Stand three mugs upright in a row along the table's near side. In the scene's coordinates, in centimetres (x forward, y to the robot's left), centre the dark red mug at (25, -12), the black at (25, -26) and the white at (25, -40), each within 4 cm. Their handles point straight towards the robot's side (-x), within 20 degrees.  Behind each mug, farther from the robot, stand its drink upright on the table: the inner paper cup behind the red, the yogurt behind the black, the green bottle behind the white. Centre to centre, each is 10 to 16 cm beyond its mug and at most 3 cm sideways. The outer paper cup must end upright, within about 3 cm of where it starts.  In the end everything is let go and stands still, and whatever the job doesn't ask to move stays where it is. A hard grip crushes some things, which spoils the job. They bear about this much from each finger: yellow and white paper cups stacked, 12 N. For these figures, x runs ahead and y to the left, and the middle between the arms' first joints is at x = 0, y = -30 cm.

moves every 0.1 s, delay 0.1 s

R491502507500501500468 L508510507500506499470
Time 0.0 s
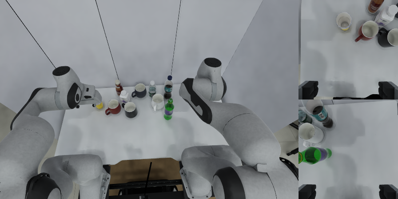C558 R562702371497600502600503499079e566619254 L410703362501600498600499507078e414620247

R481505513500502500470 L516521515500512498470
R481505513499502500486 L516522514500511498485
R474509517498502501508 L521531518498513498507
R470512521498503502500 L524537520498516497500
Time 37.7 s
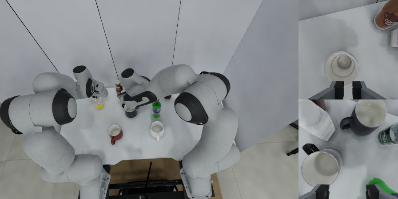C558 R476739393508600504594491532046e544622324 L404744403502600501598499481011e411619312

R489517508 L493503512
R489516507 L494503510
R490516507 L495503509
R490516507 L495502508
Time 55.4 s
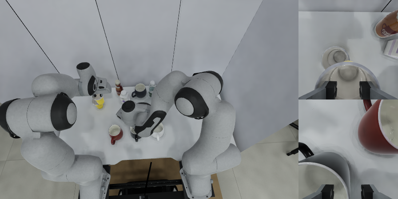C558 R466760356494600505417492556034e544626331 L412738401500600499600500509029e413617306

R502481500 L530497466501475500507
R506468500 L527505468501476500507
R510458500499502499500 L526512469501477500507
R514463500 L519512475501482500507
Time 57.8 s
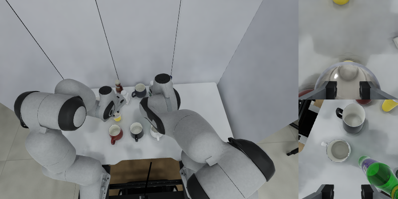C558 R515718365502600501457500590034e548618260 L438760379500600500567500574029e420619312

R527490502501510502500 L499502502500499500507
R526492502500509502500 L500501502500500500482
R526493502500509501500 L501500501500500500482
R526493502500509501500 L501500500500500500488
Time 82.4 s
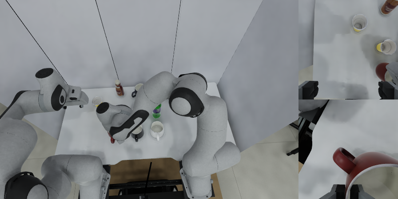C558 R444753339507599489446513583006e536632335 L392703361500600500600500507078e407621245

hold
hold
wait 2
R503501503500492500494
R506501506500485500494
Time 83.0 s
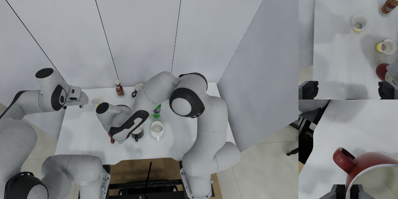C558 R445753339507599489445513583006e536632334 L392703361500600500600500507078e407621245

R507506508501482500494
R507510509501483500494
R505516508502489500494
R503522506502493501494
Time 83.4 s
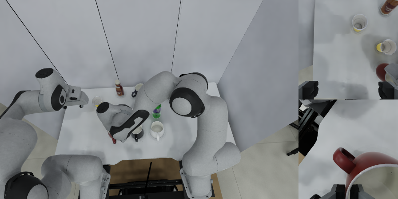C558 R446753340509599489433514573006e536632335 L392703361500600500600500507078e407621245

R500524505502496501494
R496524502501497502494
R493521501
R491518500
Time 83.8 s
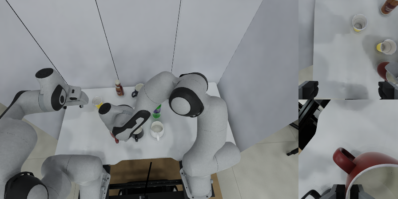C558 R449756341510599491431513571006e536632335 L392703361500600500600500507078e407621245

R491515500
R491513501
R491513501
R491513501
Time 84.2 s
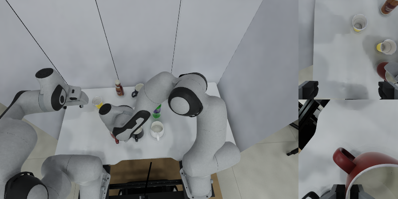C558 R449758341510599491430513571006e536633336 L392703361500600500600500507078e407621245

R492512501
R493509501
R494504502
R495500502
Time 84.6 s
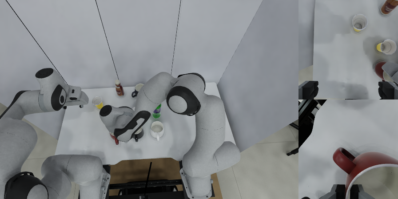C558 R448761341509599491429512569006e535635338 L392703361500600500600500507078e407621245

R497498502500501500528
R499497501501500499528
R501497500501500499524
R503499498
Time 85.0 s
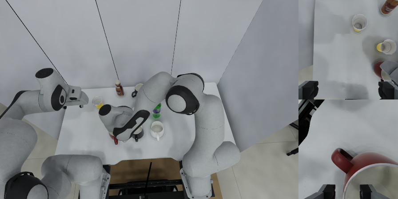C558 R446761342507599491430511570032e534636339 L392703361500600500600500507078e407621245

R505500498
R506500499
R505500499
R504490500
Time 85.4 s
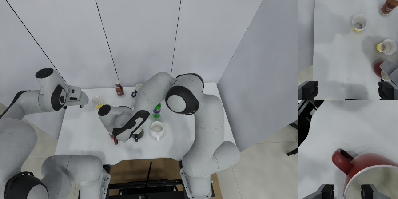C558 R446761341508599491430512570034e534636339 L392703361500600500600500507078e407621245

R503480500
R507464500
R510450502500502500500
R528445505500506501500
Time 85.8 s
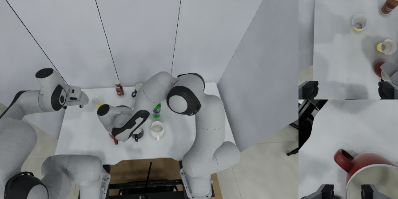C558 R445757341509599492430512570034e536634337 L392703361500600500600500507078e407621245

R546446508501509501500
R563453510502512501500
R573460511503513500500
R571468510504513500500
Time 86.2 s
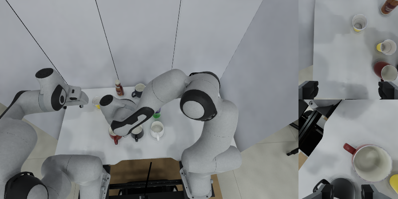C558 R453740344505599489437512577034e544623325 L392703361500600500600500507078e407621245

R566475511506512499500
R558482511509510497500
R556483513511510496500
R553480512510510497500
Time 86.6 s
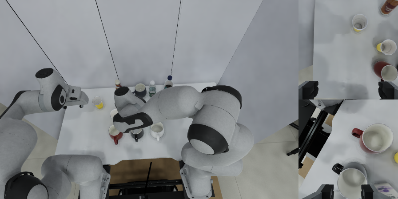C558 R469732347503599486447514584034e547614297 L392703361500600500600500507078e407621245

R546480510508509499500
R545480510506509501500
R545481509505510502500
R542484507504509502500
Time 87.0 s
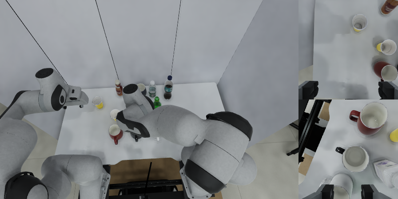C558 R482727351505600492456509589034e544615275 L392703361500600500600500507078e407621245

R543484507503510503500
R545484506503510503500
R547483506504511503500
R539486504504509503500
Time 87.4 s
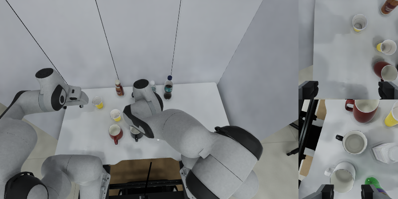C558 R494722355504600493466508594034e546616267 L392703361500600500600500507078e407621245

R540487503504509503500
R541488503504509503500
R546488504504510503500
R538490503504508503500
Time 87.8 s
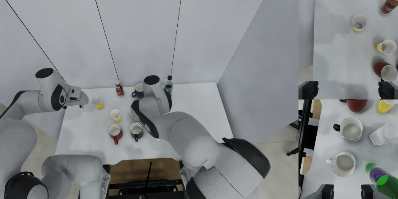C558 R505718358504600494476506597034e546618260 L392703361500600500600500507078e407621245

R540491504504509503500
R541492505504509503500e497511477
R543493506504509503500e496510480
R541494506503508502500
